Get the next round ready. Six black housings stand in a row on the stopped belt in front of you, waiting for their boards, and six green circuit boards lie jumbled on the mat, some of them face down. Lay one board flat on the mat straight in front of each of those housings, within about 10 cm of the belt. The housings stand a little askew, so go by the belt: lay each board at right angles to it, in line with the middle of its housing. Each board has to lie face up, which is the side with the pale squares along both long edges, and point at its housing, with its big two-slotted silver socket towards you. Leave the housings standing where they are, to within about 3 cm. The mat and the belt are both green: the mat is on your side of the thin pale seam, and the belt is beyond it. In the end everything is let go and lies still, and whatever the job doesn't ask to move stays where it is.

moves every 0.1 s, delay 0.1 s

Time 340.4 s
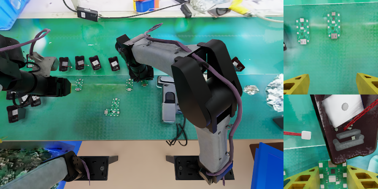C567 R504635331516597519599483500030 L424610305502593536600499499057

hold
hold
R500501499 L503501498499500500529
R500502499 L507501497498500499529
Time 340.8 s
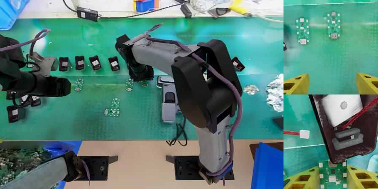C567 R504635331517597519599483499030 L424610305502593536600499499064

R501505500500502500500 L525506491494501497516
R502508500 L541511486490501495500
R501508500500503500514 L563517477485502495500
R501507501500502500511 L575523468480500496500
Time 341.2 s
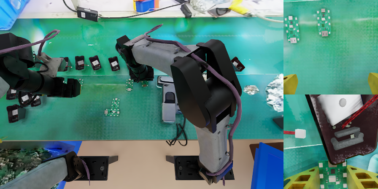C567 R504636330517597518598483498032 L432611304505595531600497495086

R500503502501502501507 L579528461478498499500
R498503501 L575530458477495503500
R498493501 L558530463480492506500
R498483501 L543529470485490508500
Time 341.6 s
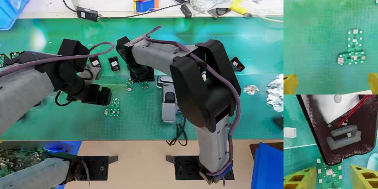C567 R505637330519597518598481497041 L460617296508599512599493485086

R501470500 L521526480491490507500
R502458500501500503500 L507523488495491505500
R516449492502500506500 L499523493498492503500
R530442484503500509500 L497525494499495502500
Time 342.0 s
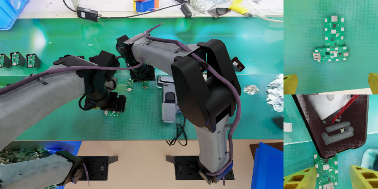C567 R506634329520597516598480496041 L469624291503600502599497490086

R549440471505499512500 L498522494499497502500
R559445463505497513500 L498519495499498502500
R563452460506495513500 L499513496
R560456463508493513500 L498509495
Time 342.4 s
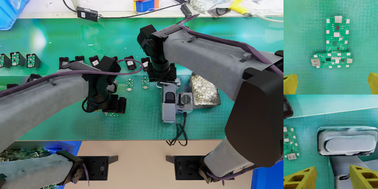C567 R525618319514598517599487491041 L469629290503600502600497492086

R557459464510491512500 L497507494
R556460464512490511500 L497507493498498502500
R544466470511489508500 L497507492498498502500
R535472474509488506500 L497507492498499502500
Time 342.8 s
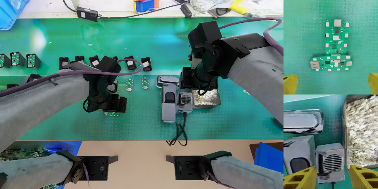C567 R549606307506596526599497488041 L469629291503600503600497493086

R515484484506488504500 L497507491498499502500
R503494490503488504500 L496507491498499502500
R495501496503490503500 L496507491497499502500
R492503500503492503500 L496506491498499502500
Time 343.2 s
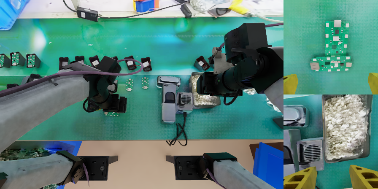C567 R557602301503596529600499493041 L469629291503600503600497493086

R493500502505494503500 L497506491498499502500
R493494505506495503500 L497506491498499502500
R493492507507496504500 L497506491498499502500
R493491507507496503500 L497506491498499502500
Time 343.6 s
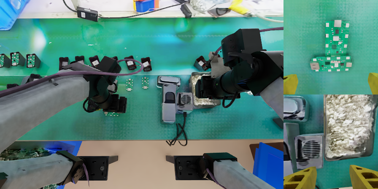C567 R557604299502596527600499496041 L469630291503600503600497493086

R494491507507496503500 L497506491498499502500
R494491506507496503500 L496506491498499502500
R494491506507496503500 L496506491497499502500
R494491506506496503500 L497504493498499502500
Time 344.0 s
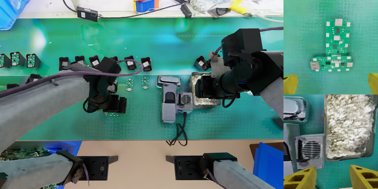C567 R557604300502596527600499496041 L469630290503600502600498493086

R494491506506496503500 L498503495
R494491505506496503500 L498503495
R494491505506497503500 L498503495
R494491505506497503500 L498503495
R494491505506497503500 L498503495
R494491506506497503500 L498503495
R494491505506497503500 L499502495
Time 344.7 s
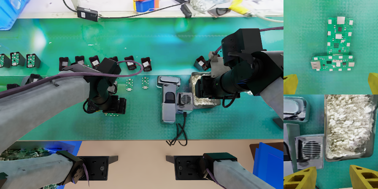C567 R557604300502596527600499496041 L468631290502600502600498494086

R495492505506497503500 L499501497
R495493505506497503500
R495493505505497503500
R496494505505497502500
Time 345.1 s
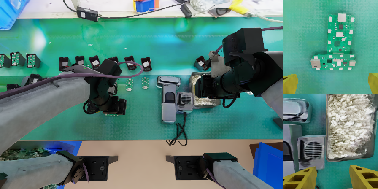C567 R556604300501596529600500497041 L468631290501600502600499494086

R496495504504497502500
R497495504504497502500
R497495504504498502500
R496495504504498502500
R496495504504498502500
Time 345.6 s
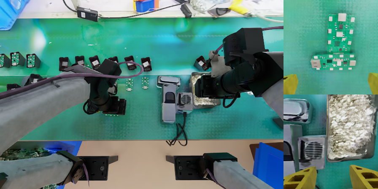C567 R556604300501596529600500497041 L468631289501600501600499494086

R496495504504498502500
R496495504504498502500 L500504500
R496495504504498502500 L500508501
R496495504504498502500 L500514501
R497495504504498502500 L501519502
R498496502503498501500 L501518503
R499498501 L502514504
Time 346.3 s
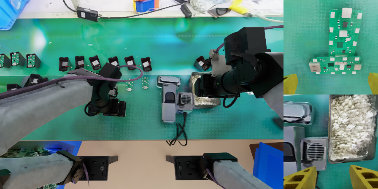C567 R556603301499595532600502498041 L468635288500600500600500494086

L503509506
L503507506
L502506504
L501505502
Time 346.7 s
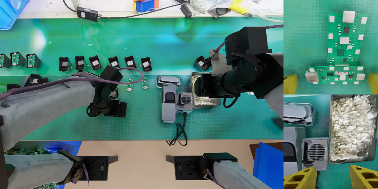C567 R555602301499595532600502499041 L468638289501600501600499494086

L501504502500500499494
L501504502500500499494
L500505501500500499489
L500504500500500500489
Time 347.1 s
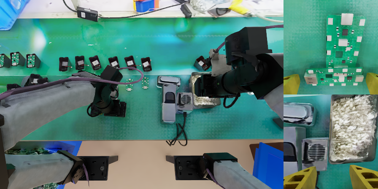C567 R555602301498595533600502499041 L468638289502600501600498494079

L500505500500500500489
L500505499499500500489
L499505499499500500489
L499505498499500500490
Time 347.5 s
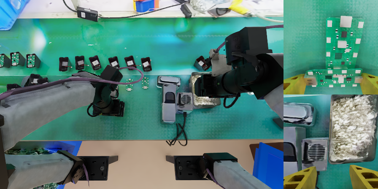C567 R555602301498595533600502499041 L468638290502600502600498494063

L500499498499500500493
L500493498499500500494
L499479498499500500494
L500465500499499500504
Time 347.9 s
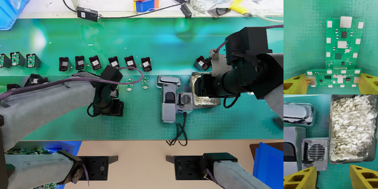C567 R555602301498595533600502499041 L468638289501600501600499494060

L497454507501491499500
L493452513502484499500
L481467521501465499500
L472482527500451499500
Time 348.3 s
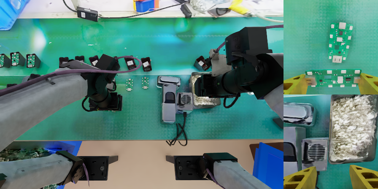C567 R555602301498595533600502499041 L467625294502600505600497507060

L466493534501438498500
L466498540501431497500
L467499545503427496500
L467497549505425495500
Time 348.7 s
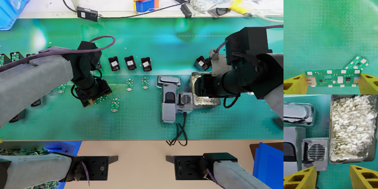C567 R555602301498595533600502499041 L456625303500600504580498560060

L471498547507430495500
L474500544507435495500
L483506535505452496500
L489511528504466497500
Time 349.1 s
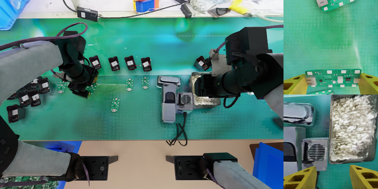C567 R555602301498595533600502499041 L446626316498600508519493598060

L495515521503480497500
L497516517503489498500
L498515514503494499500
L498516512503496499500
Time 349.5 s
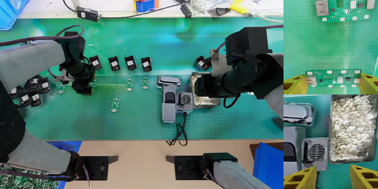C567 R555602301498595533600502499041 L445631320497600508504492600060

L499512507501497499500
L498509504
L498505503
L499503502
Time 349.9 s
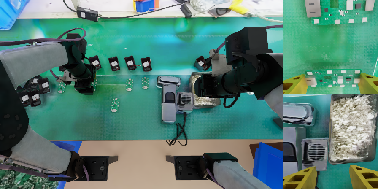C567 R555602301498595533600502499041 L445634322497599510502490600060

L498503501
L498503501
L498503501
L499503501
L498503501
L498502501
L498502501
L499502501
L499502501
L498502501
L498502501
L499502501
L499502501
L499502501
L498502501
L498502501
L499502501
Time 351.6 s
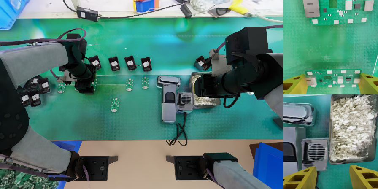C567 R555602301498595533600502499041 L444634322497599510502490600060

hold
hold
hold
hold
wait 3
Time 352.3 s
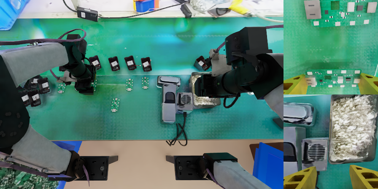C567 R555602301498595533600502499041 L444635322497600509501491600060

L500498502
L500498502
L500500501
L500501502
L500504501
L501507501
L500507500501501500514
L500506499500500500511
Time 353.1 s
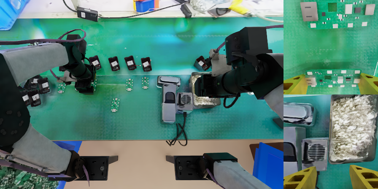C567 R555602301498595533600502499041 L444636323497599510501490599062

L500504497500500500507
L500502496
L500488492
L500474487
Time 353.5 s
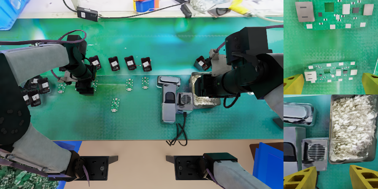C567 R555602301498595533600502499041 L444636324497599511501489599071

L501455484
L501439482500501500500
L505435479501509501500
L510440473500517502500
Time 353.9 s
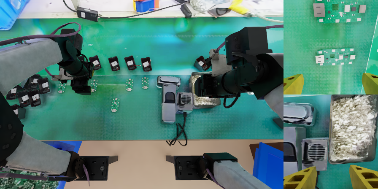C567 R555602301498595533600502499041 L444625321498599512501488599071

L520464465499536505494
L529483464499551507494
L535500465500565510489
L534509465501572512491
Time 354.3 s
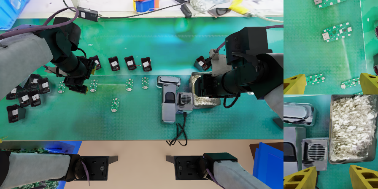C567 R555602301498595533600502499041 L452615312500599515540487591062

L533512469504576513494
L533510475507577512500
L531508482510574511500
L529508486510570510500
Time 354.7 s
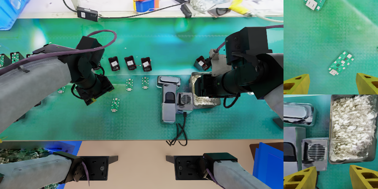C567 R555602301498595533600502499041 L463620301501599513587492548057

L521510492510555509500
L515512496509541507500
L507513502508525504500
L503513505507515502500
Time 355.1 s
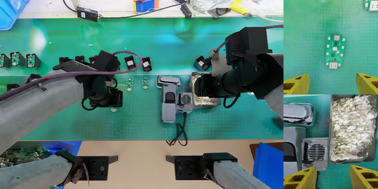C567 R555602301498595533600502499041 L470626296503599516600497495057

L502513507506508501500
L502514506506506501500
L502512505504504501500
L501508504504504501500
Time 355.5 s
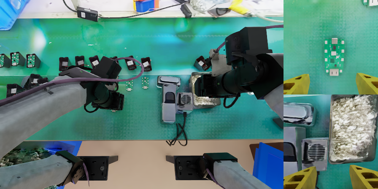C567 R555602301498595533600502499041 L470630296504598518599498490057

L501503505504503501500
L501501504504503501500
L500501502503503502500
L500501501502503502500
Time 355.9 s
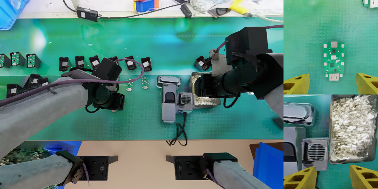C567 R555602301498595533600502499041 L470631297505598520599497490057

L499501500502503502500
L500501500502503502500
L500505501502503502500
L501508502502503502500
L501515502502503502500
L501520502502503502500
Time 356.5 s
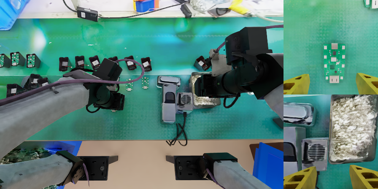C567 R555602301498595533600502499041 L470632298504598519599498490057

L501518502503503502500
L502513503503503501500
L503508505504503501500
L502506505504503501500
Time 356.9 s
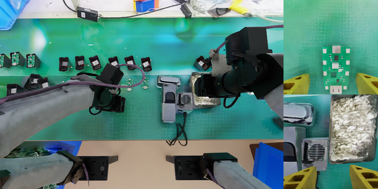C567 R555602301498595533600502499041 L470638297503598518599499489057

L501505503503503501500
L501504501503503501500
L501504501503503501494
L500504501503502501494
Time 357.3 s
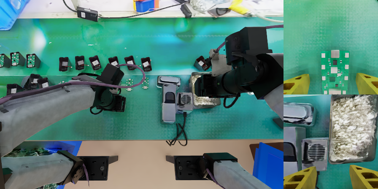C567 R555602301498595533600502499041 L471638298504598519599498489055

L500505500502502501489
L500505499502503502489
L500505498501503502489
L500505497500503502489
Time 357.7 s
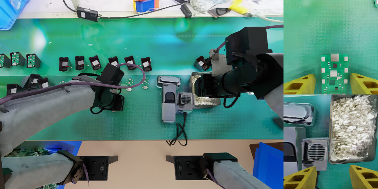C567 R555602301498595533600502499041 L471638299504598521599498489041

L499505497500502502489
L499505496500502502490
L499499496500502502494
L498493496500502502495
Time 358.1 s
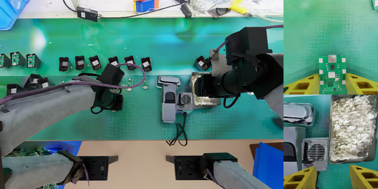C567 R555602301498595533600502499041 L471638299504597522599498489030

L498480497500502502494
L498466498500502502504
L497457517501500501500
L495455534502497500500
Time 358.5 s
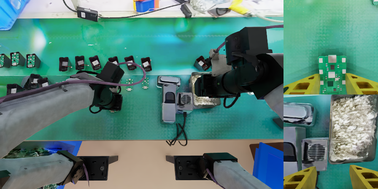C567 R555602301498595533600502499041 L471634299503598520599499489030

L490473550500495500500
L486494555497493501500
L489513542496496501500
L494518530497499501500
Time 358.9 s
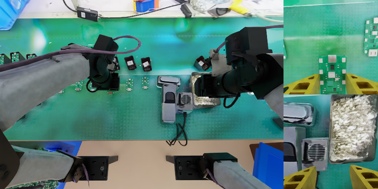C567 R555602301498595533600502499041 L468626316501598522600499499030

L500516517
L503514515502502499500
L504511514504502498500
L504510512504502498500
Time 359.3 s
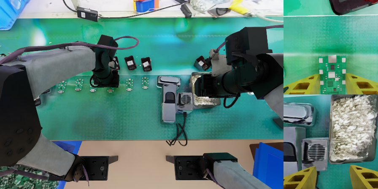C567 R555602301498595533600502499041 L466633321499599517600501501030

L503507509504503499500
L503504505503503499500
L502503502502502499500
L501502501
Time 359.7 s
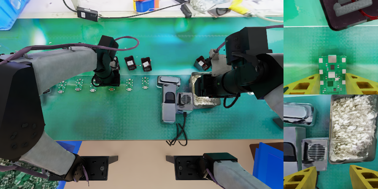C567 R555602301498595533600502499041 L467635323500598520600500501030

L501502500
hold
L501502500
hold
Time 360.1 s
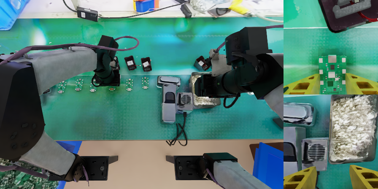C567 R555602301498595533600502499041 L467635324500598520600499501030

hold
hold
L501502500
L501503499
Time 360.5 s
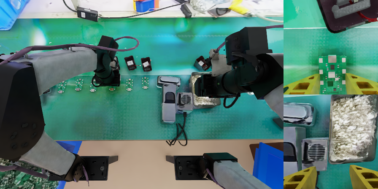C567 R555602301498595533600502499041 L467635324501598520600499500030

L501506500
L502508500
L502508501500501500521
L502505501500501500521
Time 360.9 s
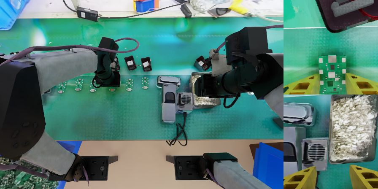C567 R555602301498595533600502499041 L467637323501598520600499500034

L502502501500501500513
L502499500
L502488500
L502478500
L500463499
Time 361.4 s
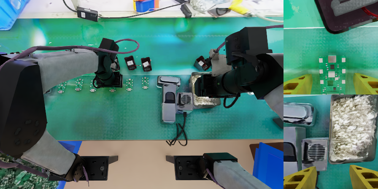C567 R555602301498595533600502499041 L467638323500598519600500500050

L498450500503501499500
L485438493506501498500
L472433485508500497500
L455432474510500497540
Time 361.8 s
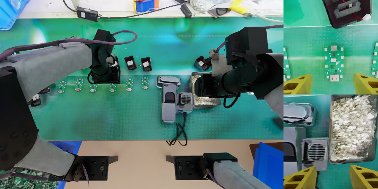C567 R555602301498595533600502499041 L465626323502598522600498500050

L447435466511501497540
L443441458511503499525
L444442458512504501505
L450447461511506503500
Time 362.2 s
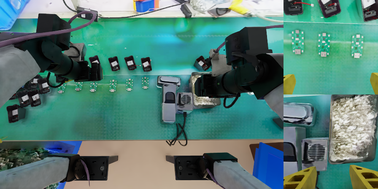C567 R555602301498595533600502499041 L445604315503593537600495505092

L455451463511507504500
L471464472507508504500
L483470482506508503500
L497484492505508502500
